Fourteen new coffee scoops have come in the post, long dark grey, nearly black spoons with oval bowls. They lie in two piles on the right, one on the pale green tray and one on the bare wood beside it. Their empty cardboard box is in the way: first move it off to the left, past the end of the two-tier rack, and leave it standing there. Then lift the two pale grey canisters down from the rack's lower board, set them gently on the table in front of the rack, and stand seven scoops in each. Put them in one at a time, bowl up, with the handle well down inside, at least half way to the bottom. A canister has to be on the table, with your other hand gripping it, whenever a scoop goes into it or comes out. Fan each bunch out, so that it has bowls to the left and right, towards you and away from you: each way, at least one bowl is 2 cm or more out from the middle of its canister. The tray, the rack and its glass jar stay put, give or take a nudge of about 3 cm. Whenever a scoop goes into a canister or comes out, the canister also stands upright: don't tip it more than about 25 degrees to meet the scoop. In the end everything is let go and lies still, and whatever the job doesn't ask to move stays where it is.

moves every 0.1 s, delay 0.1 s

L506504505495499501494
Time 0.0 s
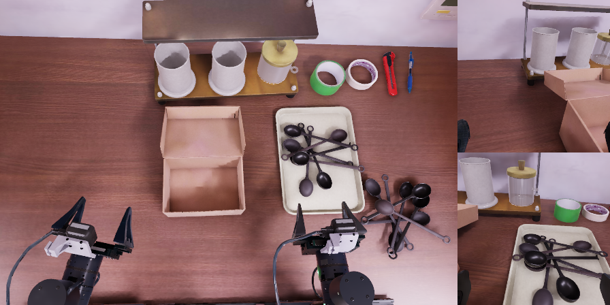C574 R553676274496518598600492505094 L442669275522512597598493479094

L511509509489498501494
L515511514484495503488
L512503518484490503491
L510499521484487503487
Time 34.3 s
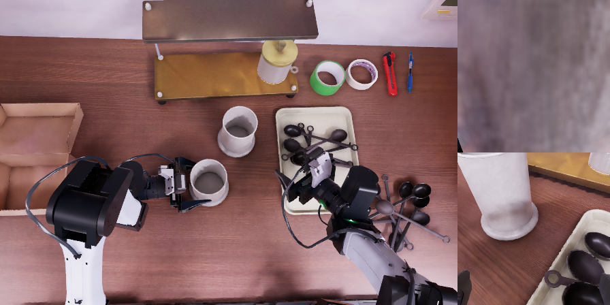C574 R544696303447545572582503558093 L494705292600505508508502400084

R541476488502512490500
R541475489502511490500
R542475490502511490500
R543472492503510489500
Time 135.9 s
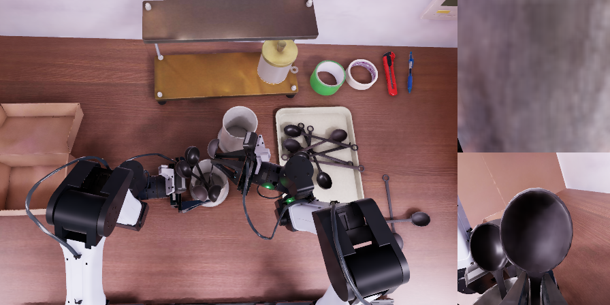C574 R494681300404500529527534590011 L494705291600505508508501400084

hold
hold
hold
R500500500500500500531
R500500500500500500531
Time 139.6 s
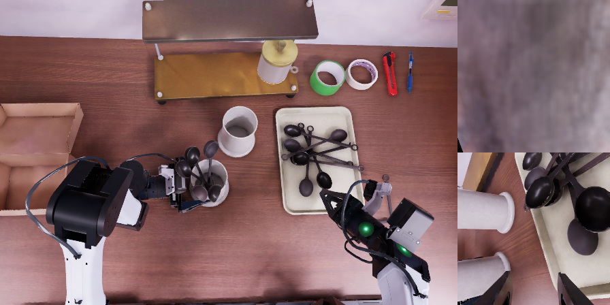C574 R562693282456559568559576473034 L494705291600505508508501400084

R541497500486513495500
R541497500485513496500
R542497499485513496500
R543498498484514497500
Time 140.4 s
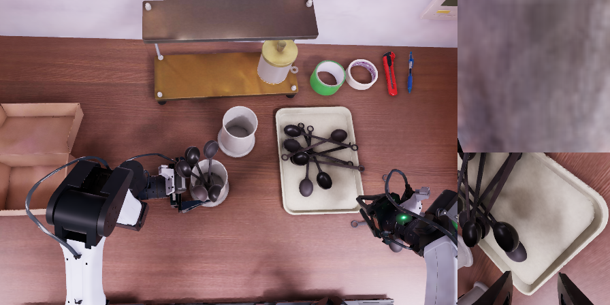C574 R585697277471583547543555428034 L494705291600505508508501400084

R543499495481513499500
R544499495481513499500
R544500493481513500500
R545500493480512501500
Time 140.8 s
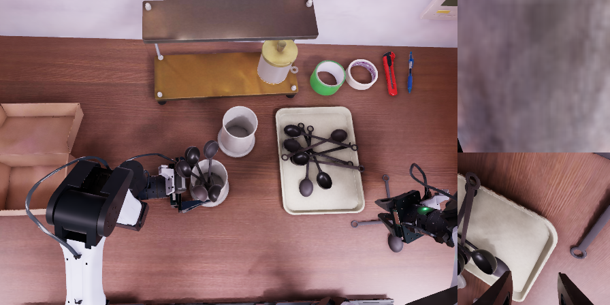C574 R599699275473592528528536411034 L494705291600505508508501400084

R544500493481511501500
R533499496487508499500
R529498495489507498500
R525497495489506500500
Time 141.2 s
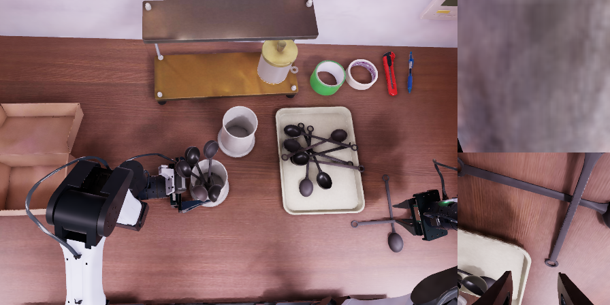C574 R608701272470594514518520404034 L494705291600505508508501400084

R527497496490506500500
R524498496491505500500
R517497498494504499500
R515496499495503499500
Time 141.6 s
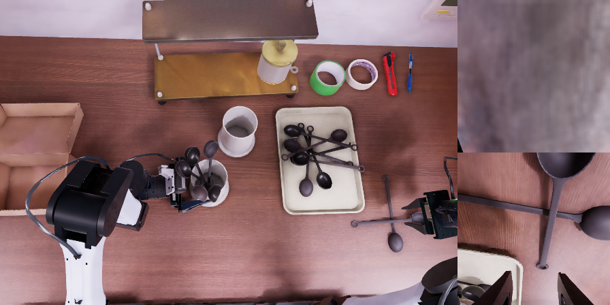C574 R614701271468595506513511402034 L494705291600505508508501400084

R513496498496503499500
R515496498496503499500
R514497497495503500500
R515497498495503500500
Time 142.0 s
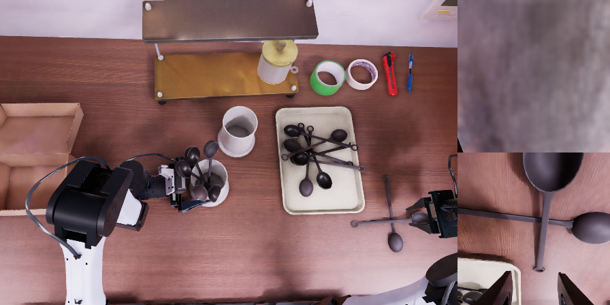C574 R617702270467594502511506401034 L494705291600505508508501400084

R514497498496503500500
R511496499497502499500
R508495499
R505495500
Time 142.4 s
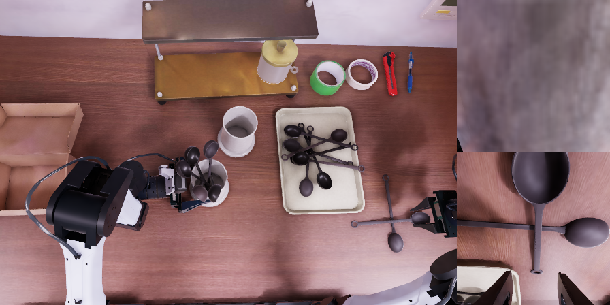C574 R619702270466594499509502400034 L494705291600505508508501400084

R505495500
R504495500
R504497500
R502498499
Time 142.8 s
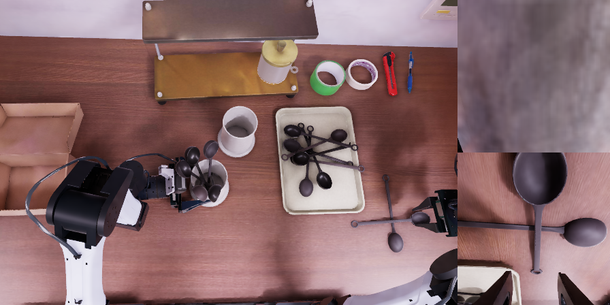C574 R620701270466594499509502400034 L494705291600505508508501400084

hold
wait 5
R501513499
R501524498
R499531497
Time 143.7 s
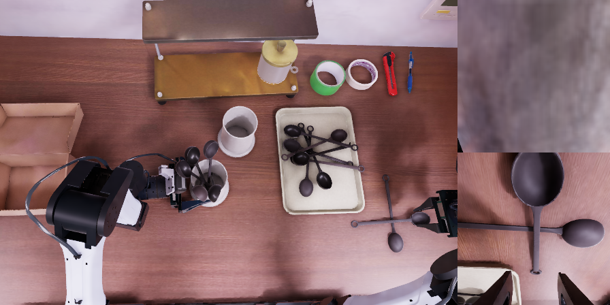C574 R621702270468595499508502400034 L494705291600505508508501400084

R494529493498499502500
R494524494498499502500
R495520495
R495518496
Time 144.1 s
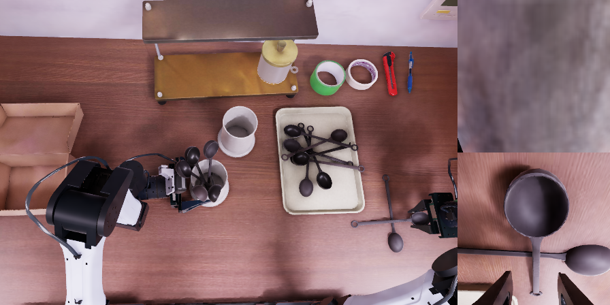C574 R622709270468595499508502400034 L494705291600505508508501400084

R494517495
R494516496
R495515496
R494514496
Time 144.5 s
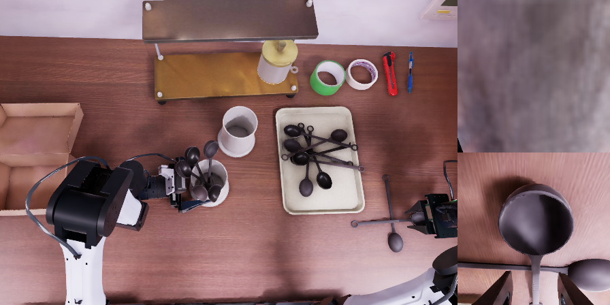C574 R622713269468595499508502400034 L494705291600505508508501400084

R494512497
R494511499
R494509499
R494508499
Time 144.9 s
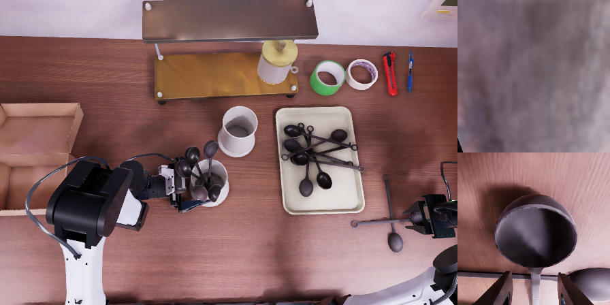C574 R622715269468595499508501400034 L494705291600505508508501400084

R494506499
R494506499
R494506499
R494506499
R495505498
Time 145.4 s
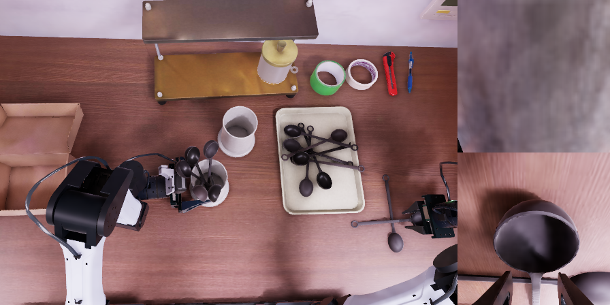C574 R622716269468595499508501400034 L494705291600505508508501400084

R497503498
R498502499
hold
hold
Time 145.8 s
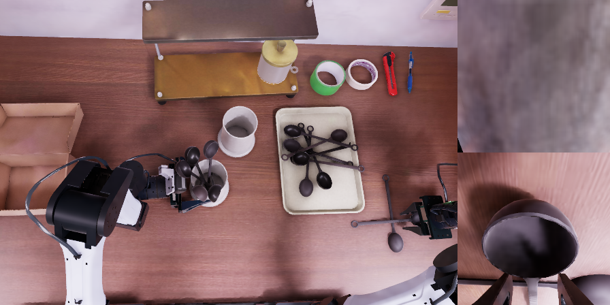C574 R621717269467594498508501400034 L494705291600505508508501400084

hold
hold
R500500501501500500466
R500499501501500500466
R500499500500499500489
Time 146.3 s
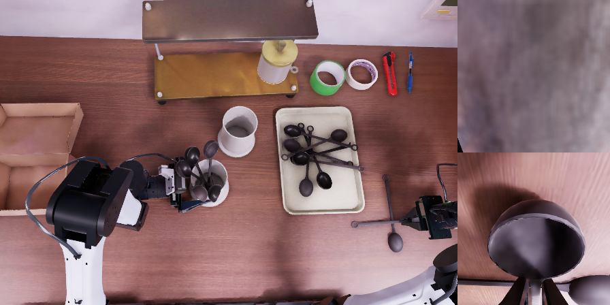C574 R621717269467594498508501400012 L494705291600505508508501400084

R500499500500500500489
R500499500500500500489
R501496501
R503492503
R504486503
R506481505
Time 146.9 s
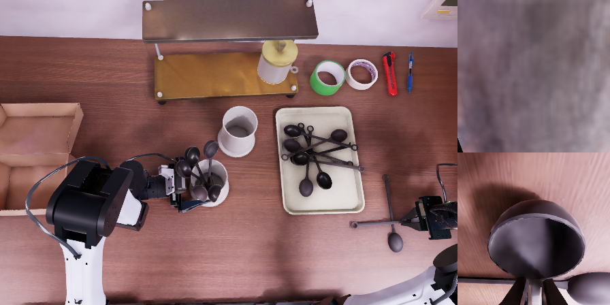C574 R620716268466594497508500400011 L494705291600505508508501400084

R506473506
R506466505
R505462504503500497490
R505459504504500496490
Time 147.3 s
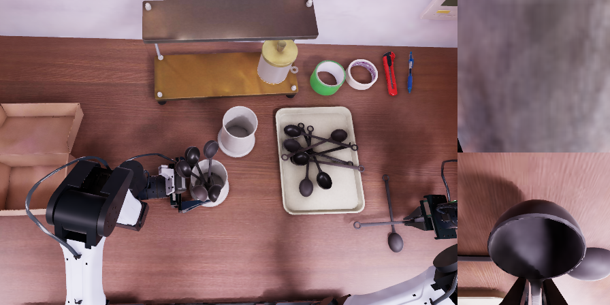C574 R620711268463593495508498400011 L494705291600505508508501400084

R506465505505500495490
R508473506505500494490
R507480506504499495490
R505483505504499496490
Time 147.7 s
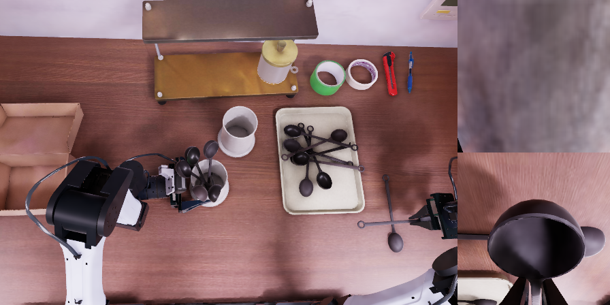C574 R619706268463593496508498400011 L494705291600505508508501400084

R506484505504500495490
R506484505504500496490
R505485504503500496490
R503490503502500497490
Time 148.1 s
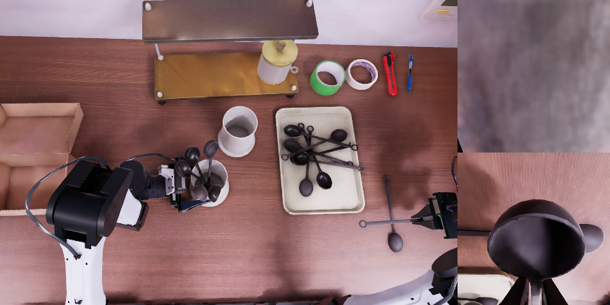C574 R621703269466594498508500400011 L494705291600505508508501400084

R501496501
hold
hold
hold
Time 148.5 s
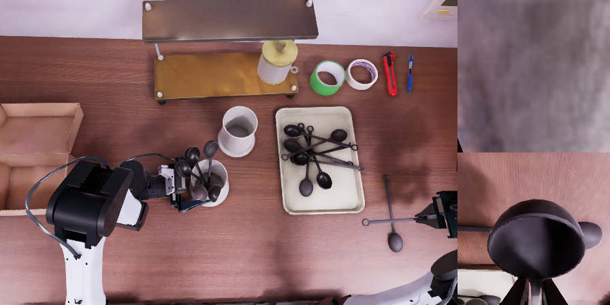C574 R621701269467594499508501400011 L494705291600505508508501400084

R491497502502496498490
R482493503505491495490
R468488505507486493490
R459486506508482492490
R469493503505486495490
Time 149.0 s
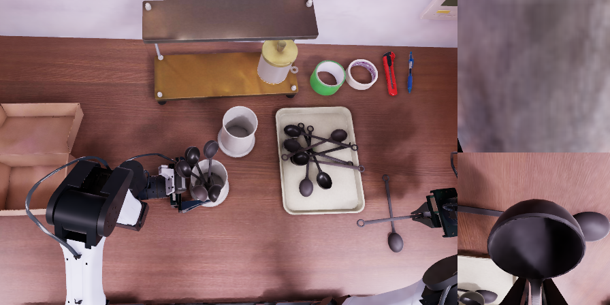C574 R615698271474597502517507402011 L494705291600505508508501400084

R469495502505486495490
R467497502506484494490
R471498501504487496490
R470494502506486494490
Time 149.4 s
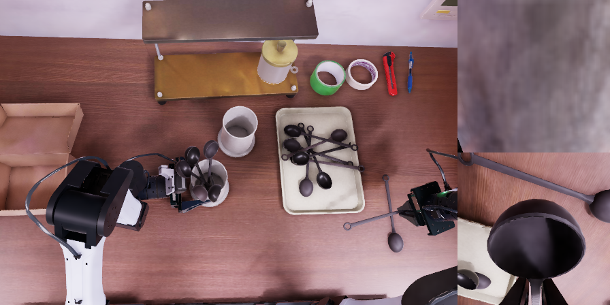C574 R605693273481598507533513406011 L494705291600505508508501400084

R468495503507485493490
R471498500504487496490
R471496501505486495490
R468497502506485494490
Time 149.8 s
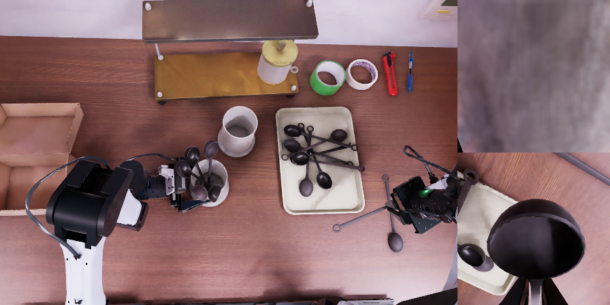C574 R596688276488598514547518414011 L494705291600505508508501400084

R472500501504488496490
R471496502506487495490
R468497502507486495490
R473500500504488496490
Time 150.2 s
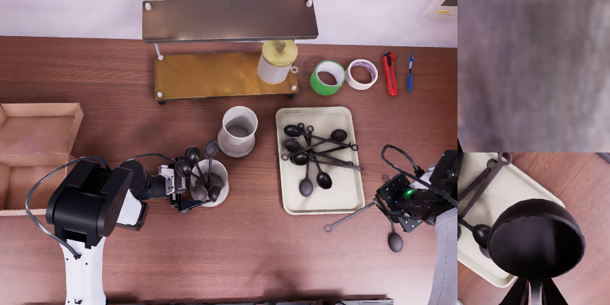C574 R585684278493597522563522425011 L494705291600505508508501400084

R472497502505487495490
R469498503506486495490
R474501501504488496490
R474498501506488496490
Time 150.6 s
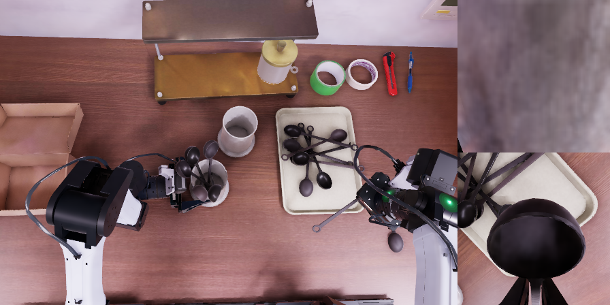C574 R576680280494595530573524436011 L494705291600505508508501400084

R470499503507486495490
R474501501505488496490
R473499502506488496490
R470499504507487495490
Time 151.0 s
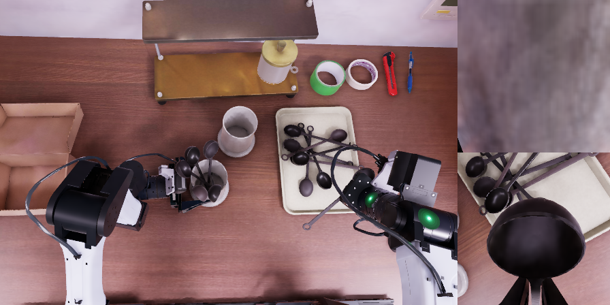C574 R567676282494592540582527450011 L494705291600505508508501400084

R475502502505489496490
R475500502506489496490
R471499503507488495490
R476501502505490496490
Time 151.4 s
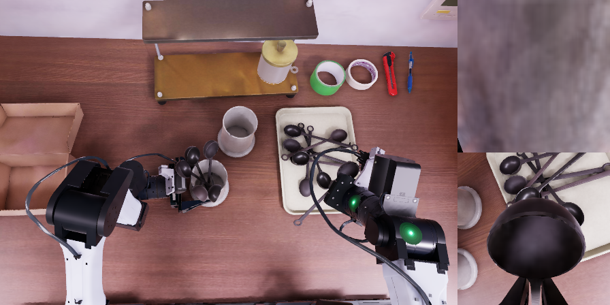C574 R556671284491586550591528469011 L494705291600505508508501400084

R475500503506490496490
R472500505507488496490
R476502503505490497490
R475501503506490497490
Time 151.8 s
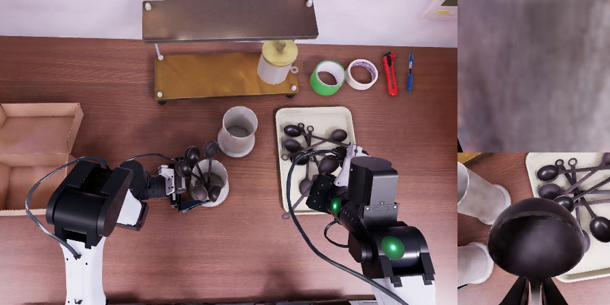C574 R547667286486581557594528483011 L494705291600505508508501400084

R471500505508488496490
R475502503506490496490
R475502503507489496490
R471500505509488496490
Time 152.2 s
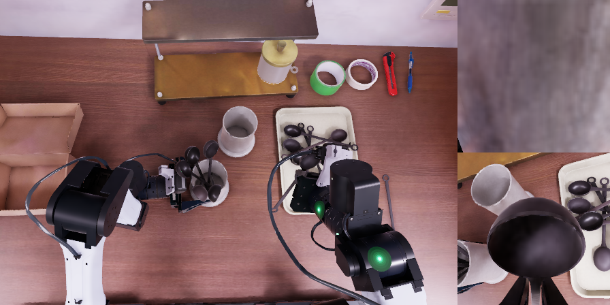C574 R537662288479574564596528499011 L494705291600505508508501400084

R476502504507490496490
R475502504507489496490
R471501505508488497490
R474503504507489497490
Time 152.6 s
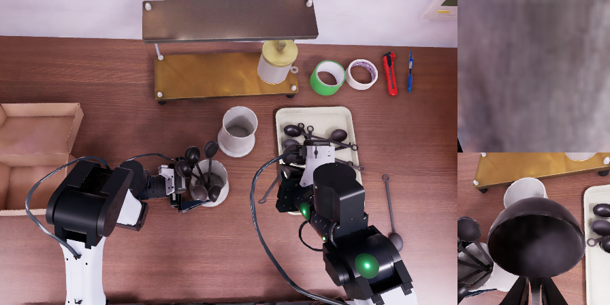C574 R526657291470564571595526517011 L494705291600505508508501400084

R473504504507489497490
R468504505508487497490
R473506505506489497490
R471508505506489496490
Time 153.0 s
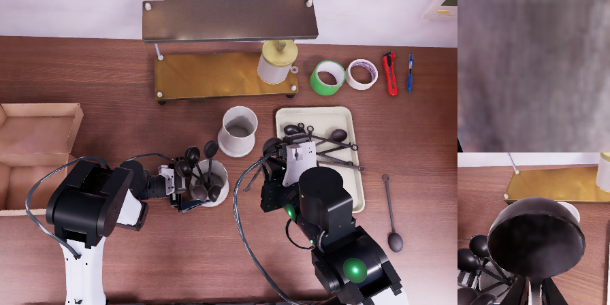C574 R518652292461555574592523531011 L494705291600505508508501400084

R466506506508487497490
R470508504506488497490
R470509503505488498490
R464506505507486499490
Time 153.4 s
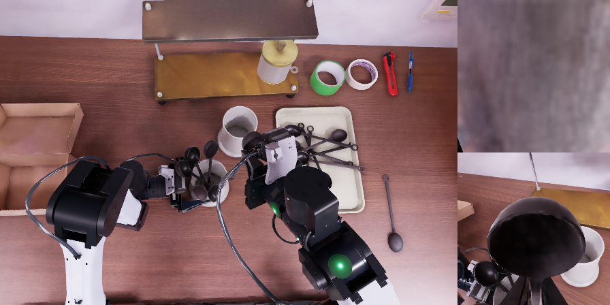C574 R509647295453546575588518544011 L494705291600505508508501400084

R468508503506487499490
R476527501501490500490
R482541501499492502490
R488557500494494502490
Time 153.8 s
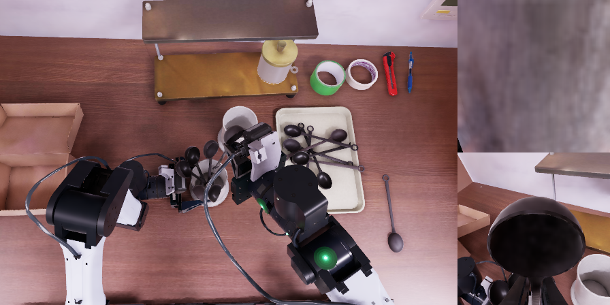C574 R500646297443534575582516555011 L494705291600505508508501400084

R493566498491495502490
R497565498490497504490
R499562498490498505490
R501549498490499503490
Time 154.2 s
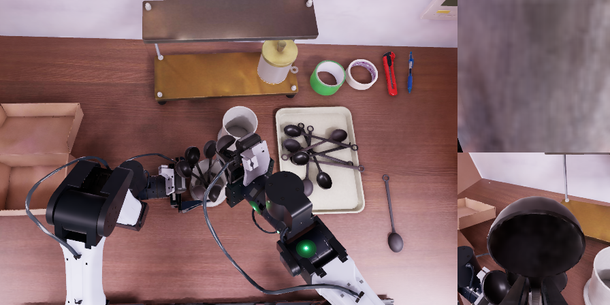C574 R498661297438533571578521559011 L494705291600505508508501400084

R502545498490499503490
R502540499492500504490
R502543498491500503490
R502543497490500501490
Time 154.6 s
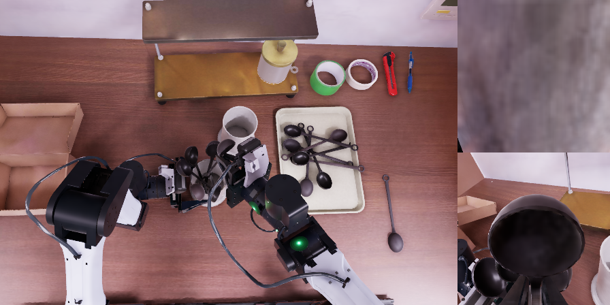C574 R498669298437532570577526558011 L494705291600505508508501400084

R501537496491499501490
R501531496493499502490
R501529496493499502490
R502529496493500501490
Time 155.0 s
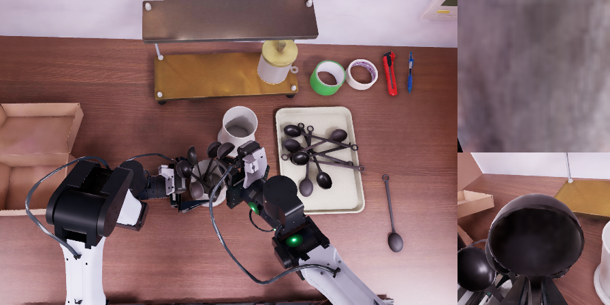C574 R498674298436533569577529558011 L494705291600505508508501400084

R503528496493500501490
R503528496493500501490
R504528497493500501490
R503525496494500500490
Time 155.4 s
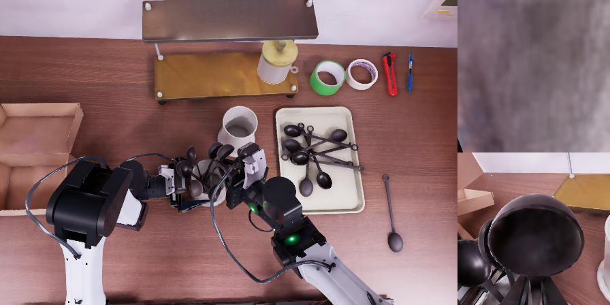C574 R498677298435532569576531557011 L494705291600505508508501400084

R503522496494500500490
R503519496495500500490
R503518496495500500490
R503518496495500499490
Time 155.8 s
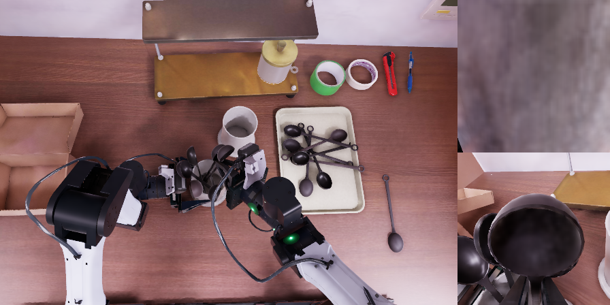C574 R498678298434532568575532557011 L494705291600505508508501400084

R503518496495500499490
R503515497496500499490
R502509498
R501503500
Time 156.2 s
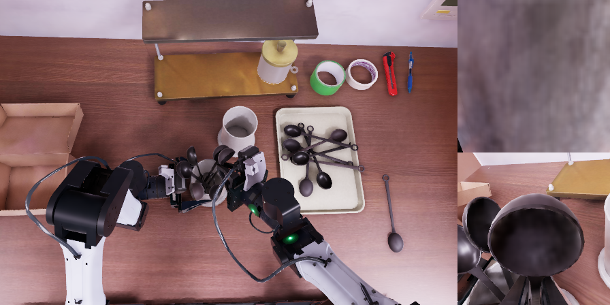C574 R499682297435535567576534556011 L494705291600505508508501400084

hold
hold
hold
R500500500500500500531
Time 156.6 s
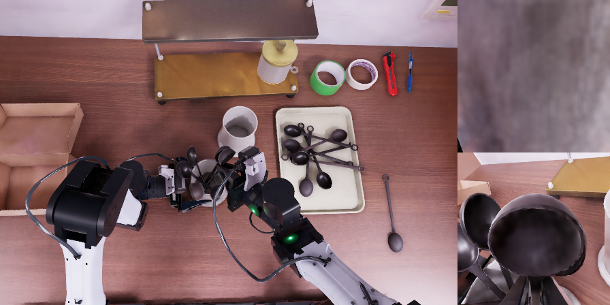C574 R499683297435536567576534556011 L494705291600505508508501400084

R500500500500500500531
R500500500500500500521
hold
hold
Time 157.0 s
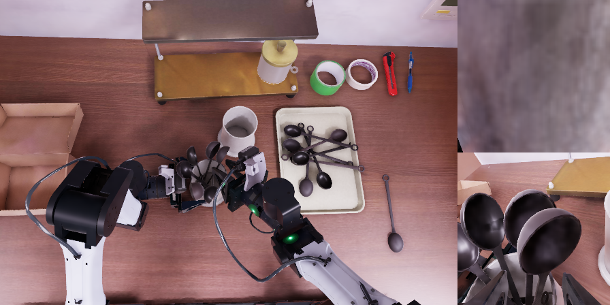C574 R499683297434536567575534556041 L494705291600505508508501400084

hold
R507496493 L499499501
R514492486 L499499501
R521487480 L499499502
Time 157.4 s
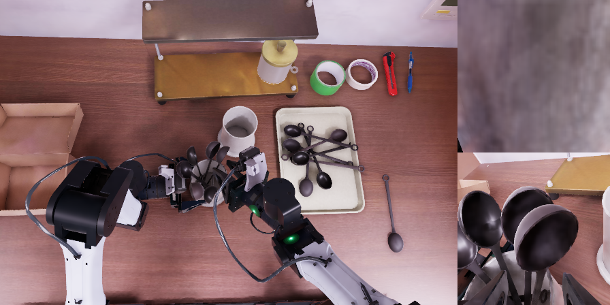C574 R500683296435537566576534555041 L494705291600505508508501400084

R521480478 L499499502
R524481476502500500500
R527483475
R533490481503502495500
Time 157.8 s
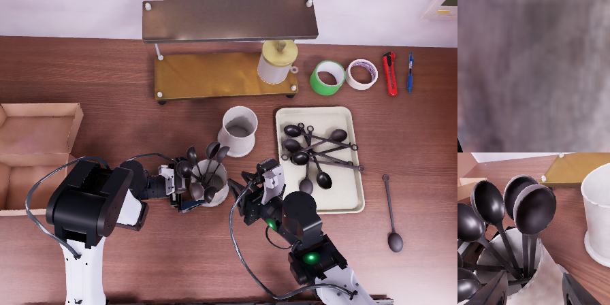C574 R509679288437539567577536552041 L494705291600505508508501400084

R536498488503504491500
R536505491503505488500
R537507493502505487500
R538507494502505487500
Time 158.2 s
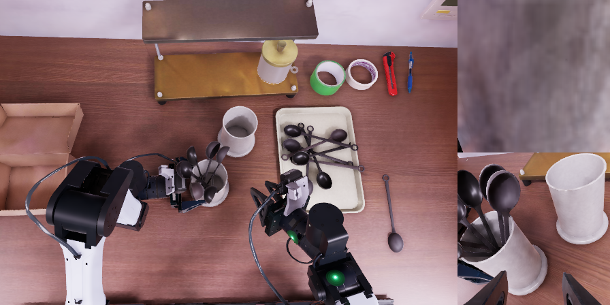C574 R522680284446545571584530545041 L494705291600505508508501400084

R539507495502505487500
R539507495501504487495
R539508494500503487495
R537507494500503488500
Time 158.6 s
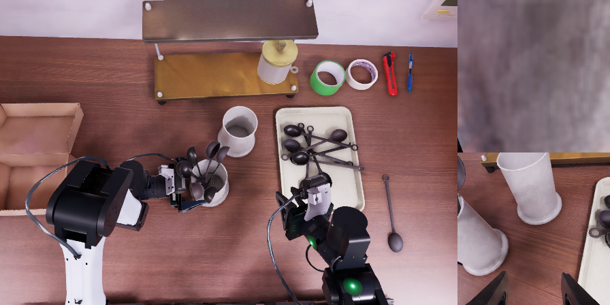C574 R539685281462555574592520533037 L494705291600505508508501400084

R536504495500502488495
R536503495500501489495
R537501496500500489500
R536498498500500489500
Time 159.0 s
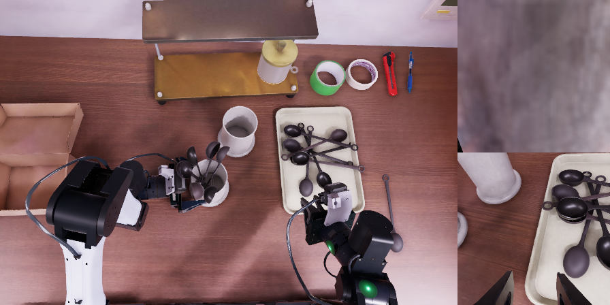C574 R551689278473562574596514524032 L494705291600505508508501400084

R536497500500499490500
R536496501500499490500
R537497500500498491500
R537498499499498491500
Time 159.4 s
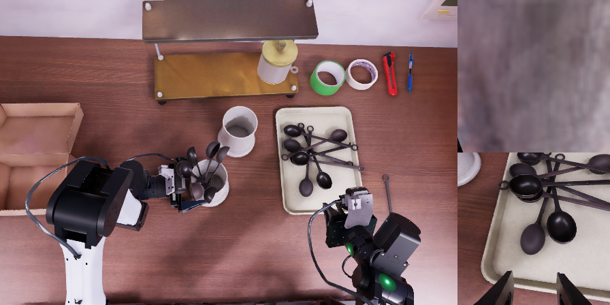C574 R566693276483569571598508516032 L494705291600505508508501400084

R537498500499498491500
R538498501499498492500
R539498500499499493500
R539499500498499493500
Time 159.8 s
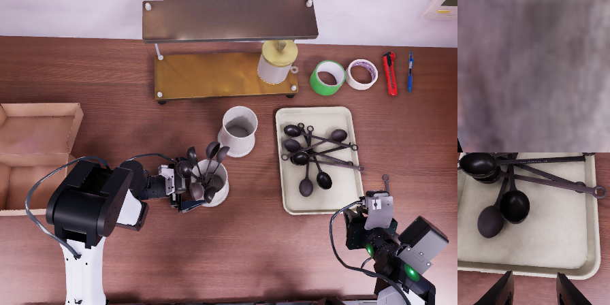C574 R581697273491575565600505509032 L494705291600505508508501400084

R540498500499498493500
R541499501498499494500
R541500500498499495500
R540500500498499496500
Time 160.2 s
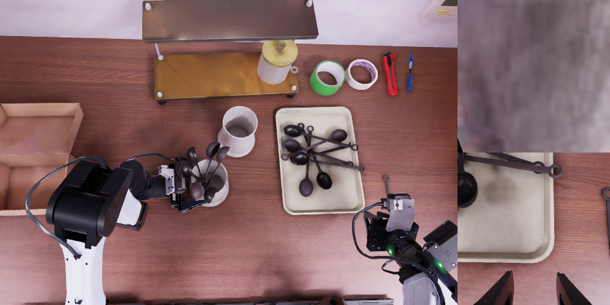C574 R593700271495578562600502505032 L494705291600505508508501400084

R537500500499499496500
R532499501499499496500
R527498502500499497500
R521496503500498497500
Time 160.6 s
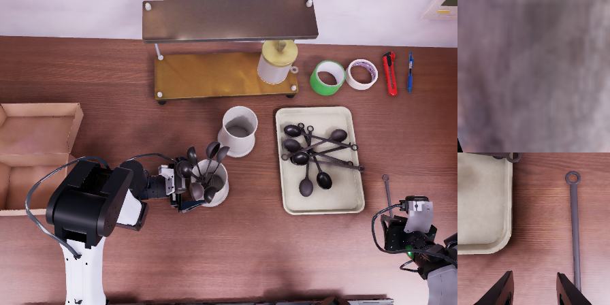C574 R605703270498581559600502501032 L494705291600505508508501400084

R518496502500498497500
R516495502500498497500
R515495502
R513496502500499498500
